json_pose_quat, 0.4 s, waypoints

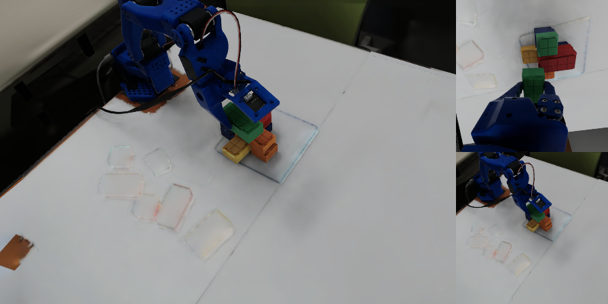R 246 -37 99, 25 -2 -97, 19 98 2, 30. Camera 515 -321 536, -44 41 -80, 78 62 -11
{"arm": {"position": [0.246, -0.037, 0.099], "rotation": [0.128, 0.096, 0.987, 0.000], "gripper": 0.030}}

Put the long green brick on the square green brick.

{"arm": {"position": [0.217, -0.014, 0.112], "rotation": [0.146, 0.052, 0.988, 0.003], "gripper": 0.000}}
